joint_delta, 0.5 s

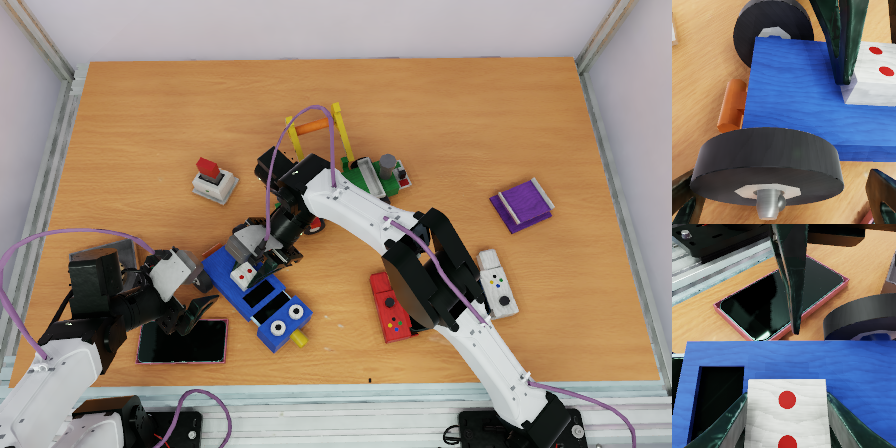R joints 43 147 123 -62 -61 -91, 253 146 65, -59 64 -49, 71 70 7, 36. L joints 5 62 17 -10 36 39, 241 229 58, 51 -55 -66, -72 -69 2, 82. Camera 0 -3 863, 40 -1 -92, -1 -100 1

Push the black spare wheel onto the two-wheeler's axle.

R500500500500500500485 L524470509454506520499
